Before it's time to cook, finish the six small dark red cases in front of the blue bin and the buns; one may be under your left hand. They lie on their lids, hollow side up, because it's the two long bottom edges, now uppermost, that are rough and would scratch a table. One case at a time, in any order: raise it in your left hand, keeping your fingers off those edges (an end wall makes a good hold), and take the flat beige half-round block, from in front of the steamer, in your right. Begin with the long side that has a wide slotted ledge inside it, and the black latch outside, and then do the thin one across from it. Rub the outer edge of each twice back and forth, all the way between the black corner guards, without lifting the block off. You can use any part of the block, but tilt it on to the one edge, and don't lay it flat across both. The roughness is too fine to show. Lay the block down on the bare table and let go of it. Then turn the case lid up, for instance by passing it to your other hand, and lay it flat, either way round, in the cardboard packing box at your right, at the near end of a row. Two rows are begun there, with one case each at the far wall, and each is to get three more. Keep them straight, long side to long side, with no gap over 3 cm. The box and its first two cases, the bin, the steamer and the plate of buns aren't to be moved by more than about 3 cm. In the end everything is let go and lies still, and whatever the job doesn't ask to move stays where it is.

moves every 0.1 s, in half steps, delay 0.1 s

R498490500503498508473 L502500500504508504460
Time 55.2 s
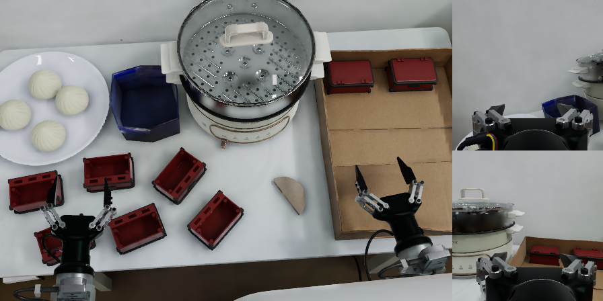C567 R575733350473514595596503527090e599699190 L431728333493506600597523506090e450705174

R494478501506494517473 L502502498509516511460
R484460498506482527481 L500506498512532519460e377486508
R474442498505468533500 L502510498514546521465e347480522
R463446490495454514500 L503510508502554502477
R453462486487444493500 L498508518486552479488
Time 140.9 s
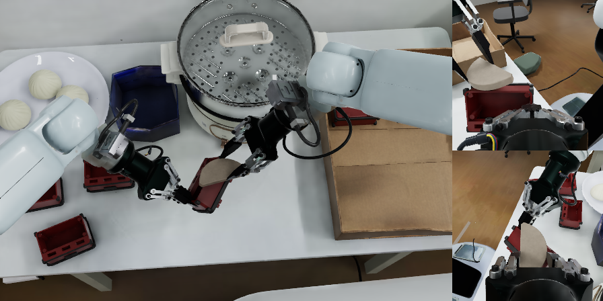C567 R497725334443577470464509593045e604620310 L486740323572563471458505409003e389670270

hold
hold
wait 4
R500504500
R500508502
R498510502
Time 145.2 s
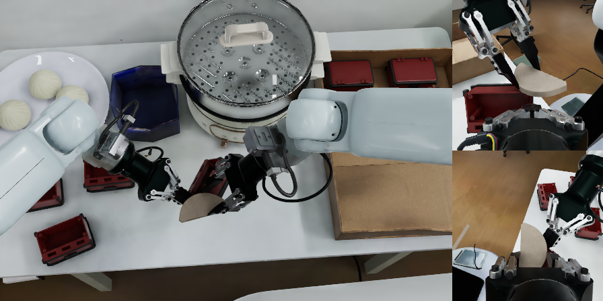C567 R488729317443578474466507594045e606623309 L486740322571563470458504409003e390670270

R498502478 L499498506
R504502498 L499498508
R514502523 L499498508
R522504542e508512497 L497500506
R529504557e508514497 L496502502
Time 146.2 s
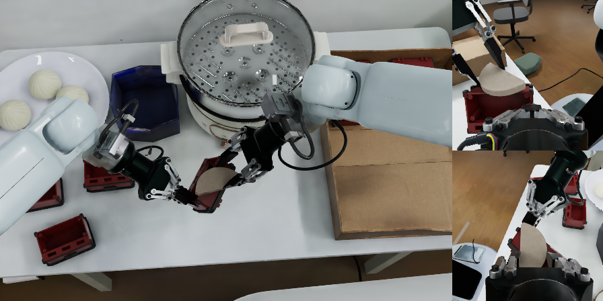C567 R496728332443577471465509593045e607625309 L486740323572563471459505409003e390670270

R513502533
R508502523e500512500
R500502504e506512499
R493502489
R485502466
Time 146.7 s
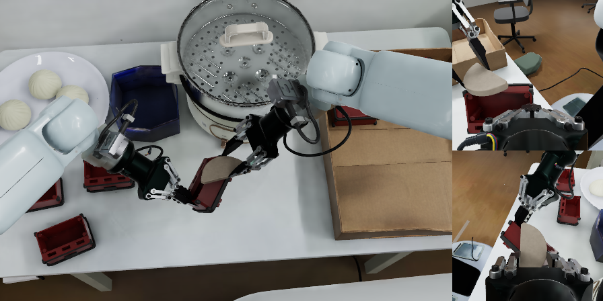C567 R498728337443577471465509593045e606626309 L486740323572563471459505409003e389669270

R477500448
R472498433 L504498502
R472500433 L504498502
R472500433 L504498502
R472500433e511514495 L502498502
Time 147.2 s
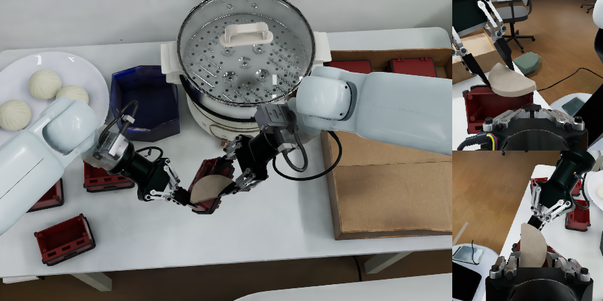C567 R492729325443578473466508594045e608627308 L486740322572563470459505409003e389669270

R476500439e509516495
R479500446
R486500458
R487500463
R496502484
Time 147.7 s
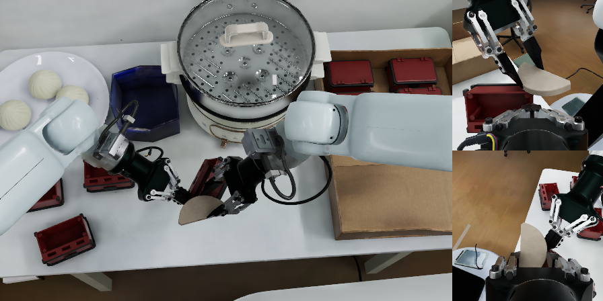C567 R488729316443578473466508594045e609628308 L486740322572563470458505409003e389670270

R504504500
R514504523
R522504544
R529506559
R530504563e504510498 L498502496
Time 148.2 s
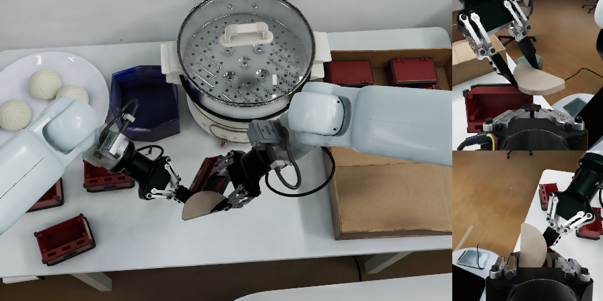C567 R491728321443576470464510593045e609629308 L486740323572563471459505409003e390670270

R530502567e504512498
R528500567
R525502559
R520502548
R513502535
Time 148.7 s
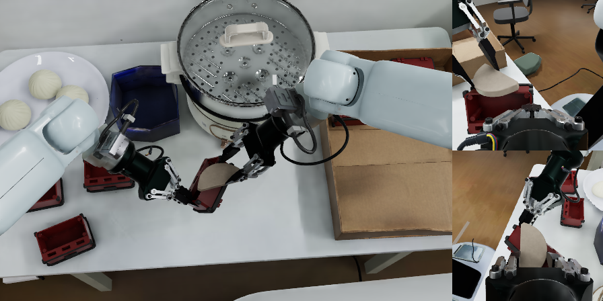C567 R497728335443577471465509593045e609630308 L486739323572563471459505409003e390669270

R511502527
R513486511
R520470506
R553462491504500498490
R579464473504496498490
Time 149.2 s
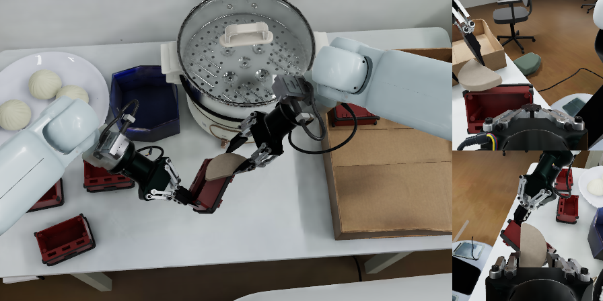C567 R501725337444577471465509593045e611629307 L486739323572563471458505409003e389669270

R601502469505494494490e572500442
R605534472507494493490e565516446
R571580477507494493490
R538612483505492492490
R509630487503490490490
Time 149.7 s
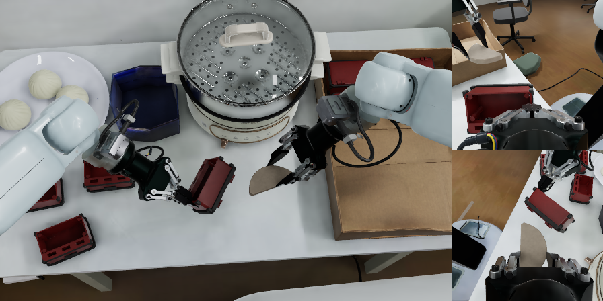C567 R522737332451583473459505591045e621631299 L486739323572563471458505409003e389669270

R497632494503490490490
R489624493503490492490e457570532
R491620491503492492490e460574524
R487590491500496496490
R489566491
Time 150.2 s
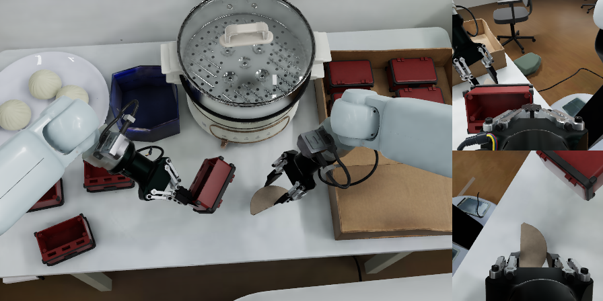C567 R522765332459587474454505588045e613644305 L486739323572563471458505409003e389669270

R492544495
R495536493
R496518496
R496508496
hold
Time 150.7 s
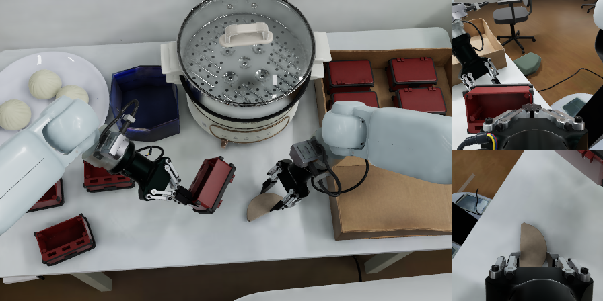C567 R521772332459587474453505588045e609649306 L486740323572563471458505409003e389669270

R498502496
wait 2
R498500498500498500519
R498500498500498500519
R502478500500500500517 L502494502511500495499
R508456501500500500505 L504488502521498490499
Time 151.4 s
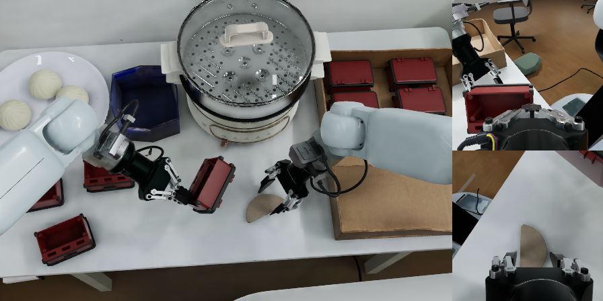C567 R521771331459587473453505588062e610647305 L486740323573563473459508409003e388669267

R504412502499502508500 L506474499538496483499e457480446
R500382502497502516500 L510464497552496479499e449476427
R488362501493504533528 L511458491559496475499
R478356500490508545528e568496442 L517454488563496472499
R474360496485510553520e562518440 L515454487563496472499
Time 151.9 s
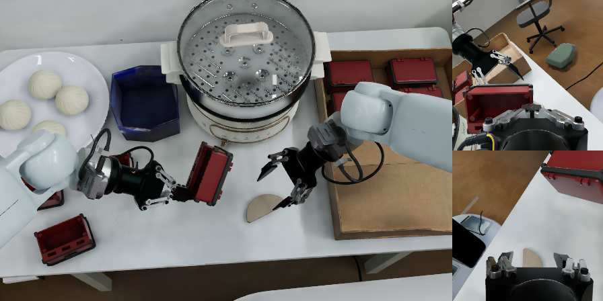C567 R518743329442575468453501588085e619642299 L487732326584553507470557423003e379665252

R465362489482510561505 L515454485563496472499
R465370485480510562500 L515456489563494472499
R467372487480510560500 L515458487561494472499
R455380486481510556500 L513458489561494472499
R444386481481508556500e504552480 L511460493561494474499
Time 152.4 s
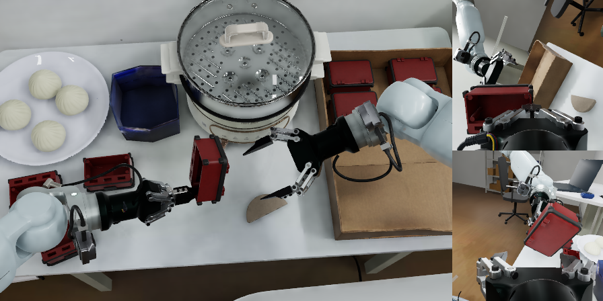C567 R507706326410527466463492592089e627647290 L490720325593517534493595471003e375667237

R432430472486504539500e493554491 L510464497559494475499
R427472469492502519500 L510466499555494475499e527558490
R436490472497498508500 L506478503540494482499e525548494
R452496479 L502488504525494486499
R473500489e492522501 L500492504513498493499
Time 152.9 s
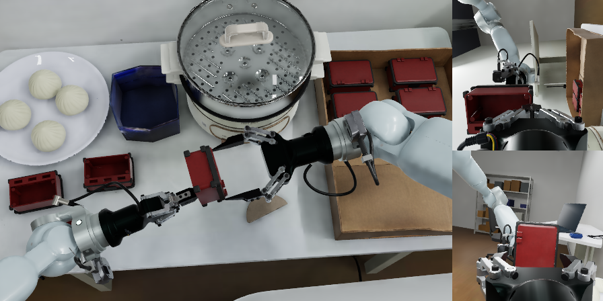C567 R493697321406508467466491594089e626655290 L492712324591484538511598513003e379676234

R487498491e496520496
R494496495500500502460 L502498502
R496498498500500502460 L502496502
R498498498500500500460 L502496502
R498498496500498500460 L502494504
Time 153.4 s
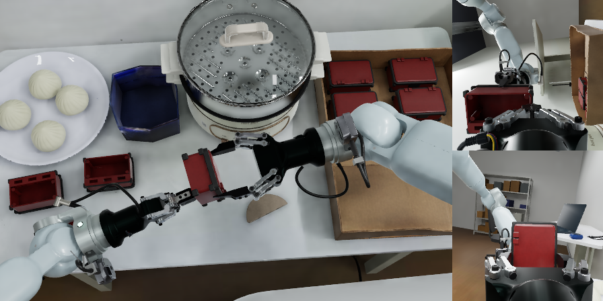C567 R491697321406507467467491594073e625657290 L492712324591484538512598514003e380678234

R498498496500498500460 L502494504
R498498496500498500460 L502496502
R499500494 L500496502
R499500494 L500496502
R499498494 L500496502
R498500496 L500496502
R498500496 L500496502500500500524
R499500494 L500498502500500500524
L480504494502500500519
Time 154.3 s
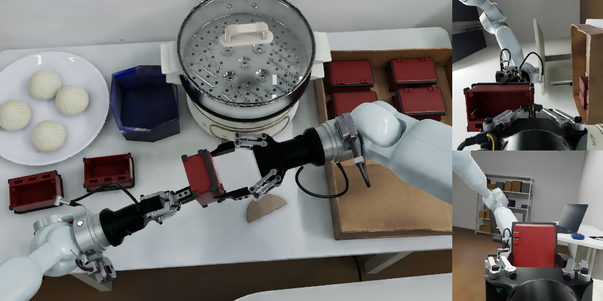C567 R491697320406507466465491593073e625657290 L492711325591483538512598515021e380677234

R502500504 L459512484500500502505
R521498510 L426534501495502514500
R541494516 L408548521492506521500
R575504533505504486490e531484469 L399562553490502543500
R600512546511504471490e540470462 L401574569488496561500
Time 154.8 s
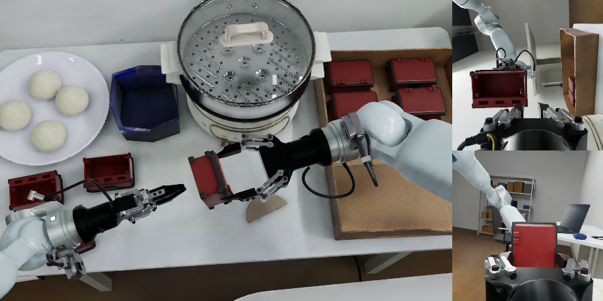C567 R497698321407511464464493593073e628655287 L476720328593500536497600509025e376670234

R621522558516506455490 L405564567489492569500
R627530562519504446490 L414562558489490569500
R627526562521504444490 L421554545490492567500
R625530560522504442490 L424552537488490567500
R625530558520504440490 L423548531487490569500
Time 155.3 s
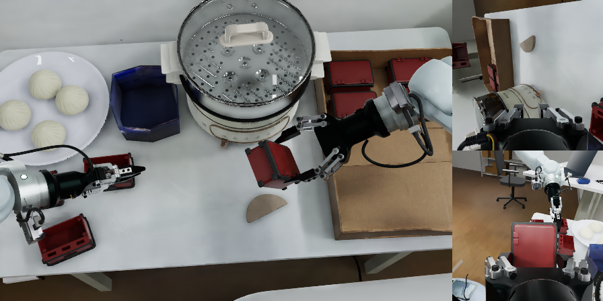C567 R524708331421553470463497593073e635645281 L455735341574554540443582497025e373661236

R622528554520502442490 L425546527490492567500
R618530551517502447490e505482494 L425548525490494567500
R618536549515504449490e504488496 L424552523487494569500e516508564
R618540549514508455490 L424548523492500564500e520508566
R618542547512510459490 L422546521494504562500
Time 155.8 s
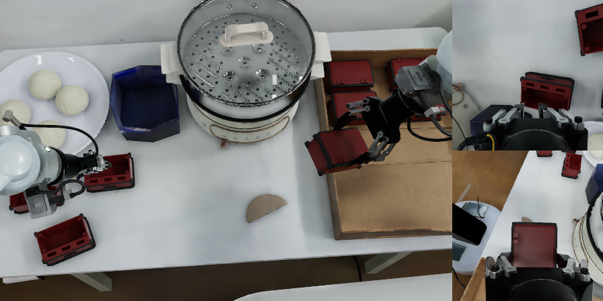C567 R555721344457589482464502593073e636639280 L434748348524590536406531485025e375661246

R620546543509512465490 L431540512496504546500
R619550541507512469490 L455528508499508530500
R621554538504516474490 L468518501498504516500
R619556537504516478490 L490510495e497482512
R622562532502518484490 L494504495e495476510
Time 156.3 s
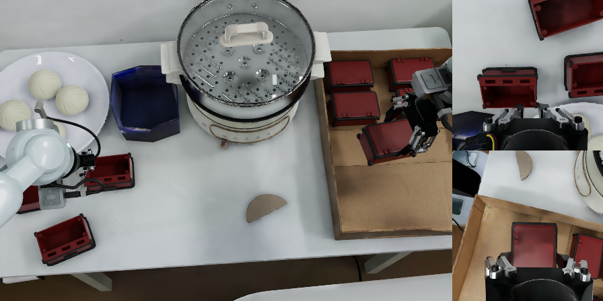C567 R588736355485599492476504597073e636638280 L424755351498594534401502489025e378663254

R620566529499520488490 L490502497
R614564527499520488490 L492504497
R604560526501518490490 L494504495
R577544519501512494490 L494504495e495482506
R555532511498510496490 L496502496e495478508
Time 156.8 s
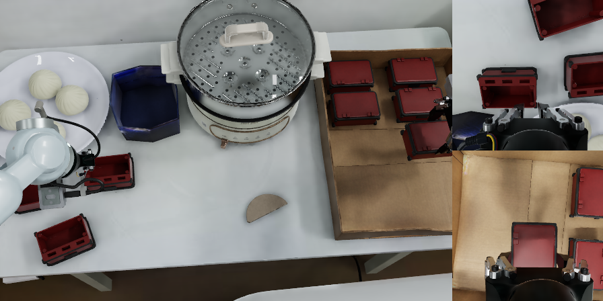C567 R612749362492600494490505599073e635641281 L423755351498594534401502488025e378661255

R524516506
R508506503
hold
hold
hold
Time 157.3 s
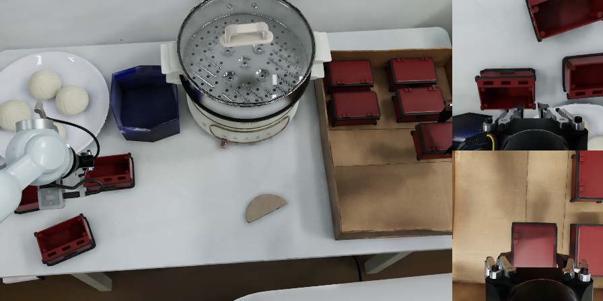C567 R616752363494600494493506600073e634642283 L423755351497594534401501488025e377659256

hold
hold
hold
hold
R494506520
R490512539500502500490
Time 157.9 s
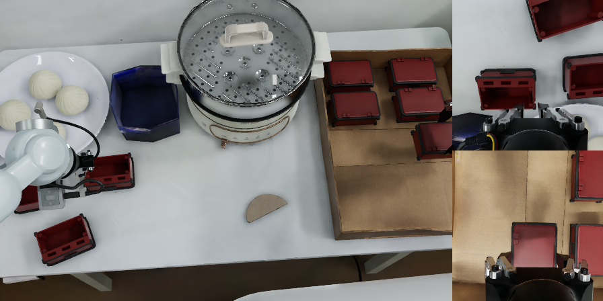C567 R617752364493600494494506600073e633643283 L423755351497594534401501488025e377658256

R486536543
R486554539500502500490
R490558521 L493514505496500500500e504490518
R493550507 L489528513490498499500e511492533
R498540500 L485536513492498501500
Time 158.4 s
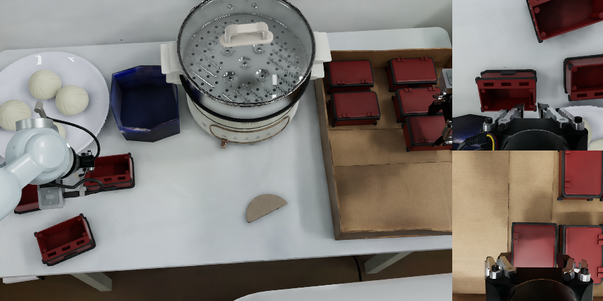C567 R615763372493600494495505600073e626649292 L422758352498595530401502488025e378658258

R500534496 L491538509
R500520498 L494536499
R500510498 L498534498
R500504500500500500514 L498526498e505494515
R500502500500500500511 L500522498e504490516
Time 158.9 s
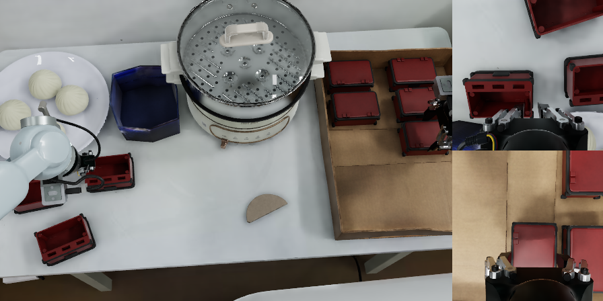C567 R615767372493600494495506600073e624650293 L421765353498596529401502487025e380659262

R502480500500500500509 L498512500
R504458500 L500508502
R479426490502496498500 L500504502500500502476
R454410480502492496500 L500504500500500502476
R411418463502484496500 L500502500500500500485e501486510
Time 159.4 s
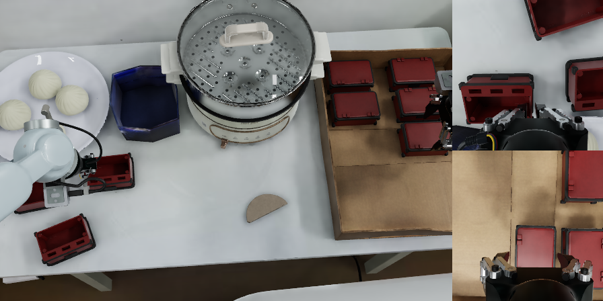C567 R610756369495600493493506600082e628646290 L421767353497596529401501487003e380658263

R392436454502480496500 Le501484510
R375450444502476496481e516488479 L496482498
R377456446502476496481e507494491 L498460500
R369468445500478504486 L508424501498498498499
R369478445497478506500 L514398501498496496499
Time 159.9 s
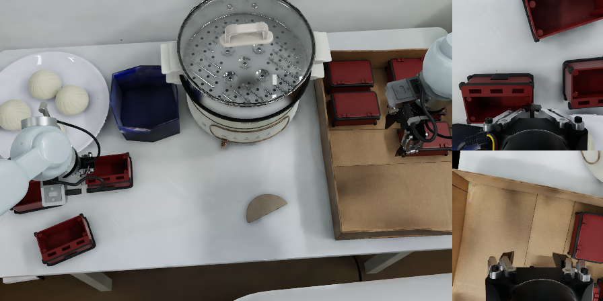C567 R581745356499600494476506597064e631642287 L421760351497596527401501486003e380654265

R364496447497480514500 L560412486483480484499
R360510447494480520500 L600440463467464471499
R371536446490484525500 L624466459463458466499
R372552448487484531500 L612478460461454470499
R380566449483486535500 L615486455459456468499
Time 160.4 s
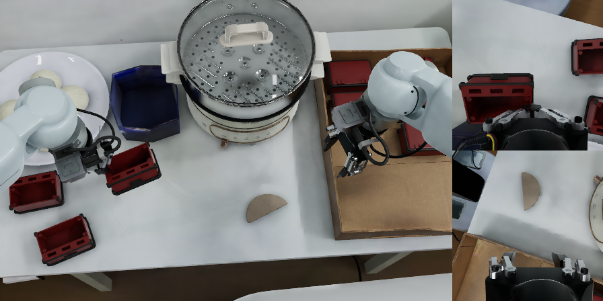C567 R548749343481597486460505592064e626648291 L444747341516599501412514454003e382652269

R384574453482490537500 L615486457461456468499
R398578456485492531500 L611490452459454470499
R408580457488492525500e457578510 L615492453457454468499
R435566470493496513500e463564505 L607494454461458470499
R458556478495500506500 L598494457464460473499
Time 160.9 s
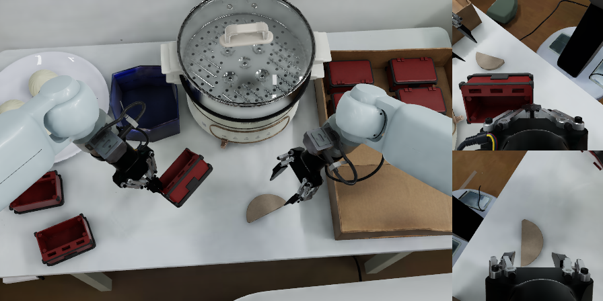C567 R524766333459587474452504588064e618661295 L473744329548585479443512419003e387658274

R481528490 L575496467472470479499
R494510497 L553498475481480486499
L527498490491490493499e502498502
L508500497e499492506
hold
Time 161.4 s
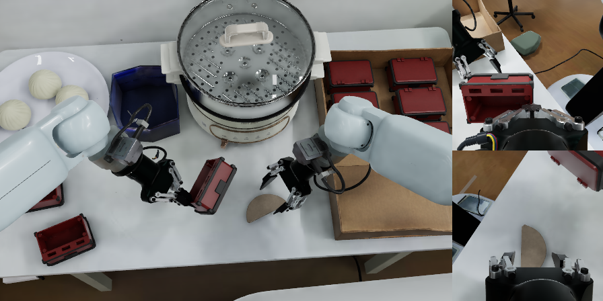C567 R522769332459587473453505588064e616665295 L485743323562575475458505409003e388663273

hold
hold
hold
hold
hold
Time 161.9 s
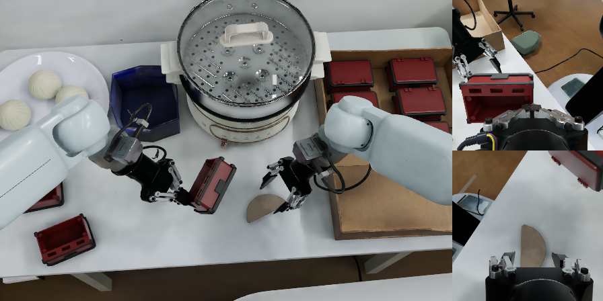C567 R522769332459587473453505588064e616665295 L484743324561575475458505409003e388662274

hold
R496508498
R492514495500498500500
R493516493
R493516493
R497512494500498498500
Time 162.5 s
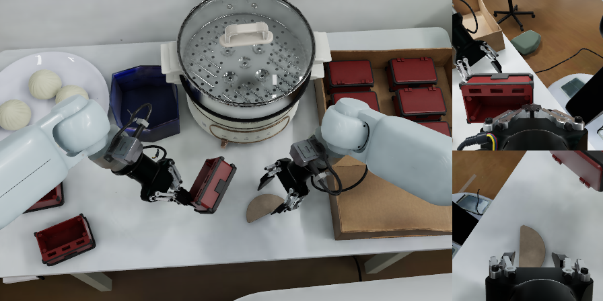C567 R520772332459587473452504588064e614666296 L484743324561575475458505409003e388662274

R496508496
R498504498498498500460
R500504498498500500460
R502502498500500500460
R500502496500500500460
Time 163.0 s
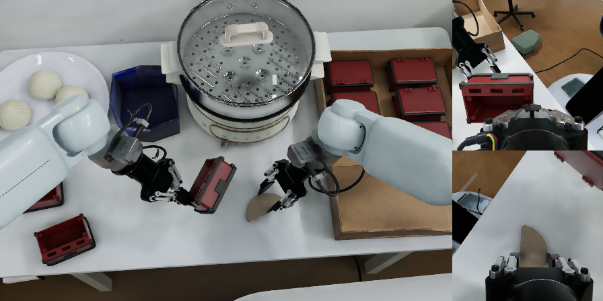C567 R520773331459587473451504587045e614667296 L484743324561575475458505409003e388662274

R510484501500500500460
R520466504498500500460
R523426512500504502490
R520394518502506504490
R509370511501508508490
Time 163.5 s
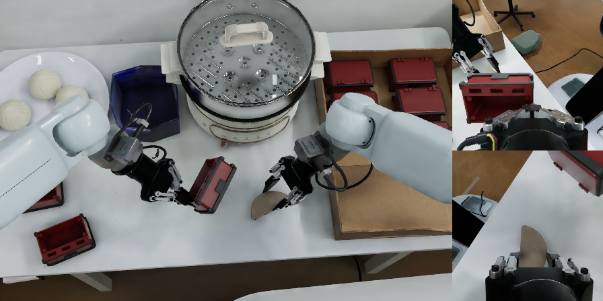C567 R523761331458586472452505588045e618662294 L484743324561575475458505409003e388662274

R500362504499510512490
R490360499499510514490e541472468
R486362501499512512490e535476469
R450384501499512514490
R421406505499510514490
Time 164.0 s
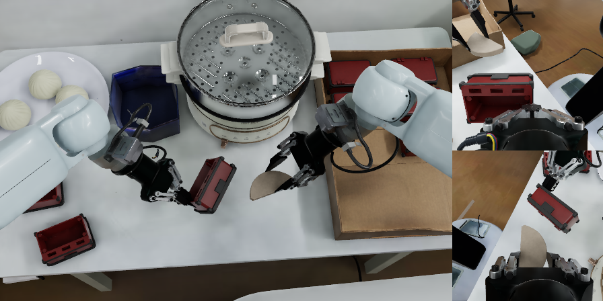C567 R518729331447581474461504592045e625656290 L484743324561575475458505409003e388662274

R397448508499508512490
R384480511501504510490
R413508504
R445524503
R478520502e481522508
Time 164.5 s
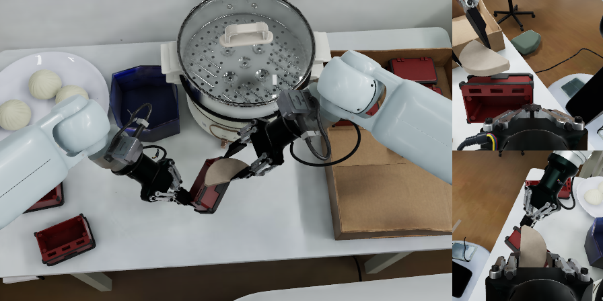C567 R498724334440577477465501594045e619658295 L484743324561575475458505409003e388662274

R492508497e492514501
R496498500
hold
hold
hold
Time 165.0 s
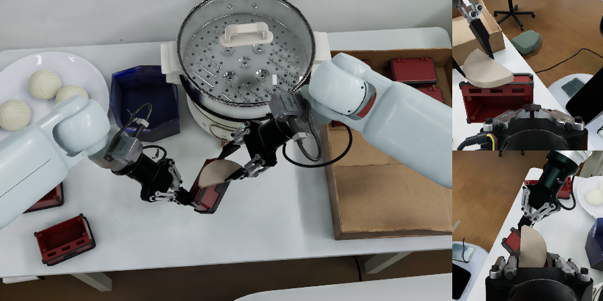C567 R496726334440577476465501594045e617661296 L484743324561575475458505409003e388662274

hold
R502504502
R504508504
R504512504
R502512502
R500512500
R498512500
R498514500
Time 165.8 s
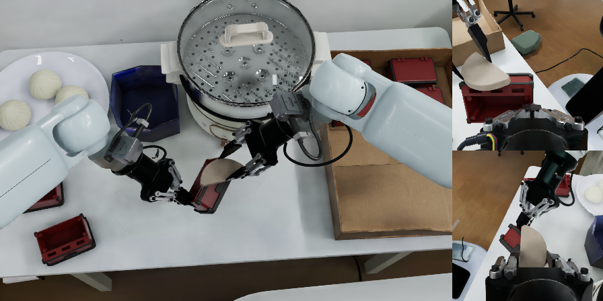C567 R497728335440577476465501594045e616661296 L484743324561575475458505409003e388662274

R498514500
R500500500
R500500500
L502498498
hold
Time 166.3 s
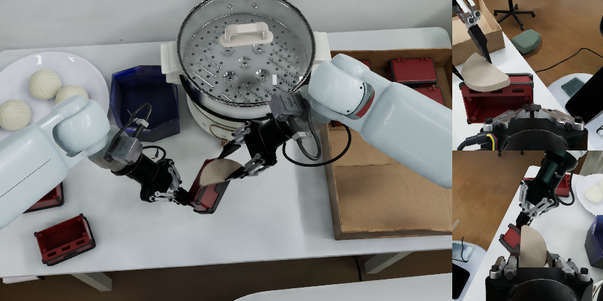C567 R496728335440577476465501594045e616662297 L484744324561575476458504409003e388662274

hold
R507502513
R514502525
R507504513
R499504494
R487504467
R479504446
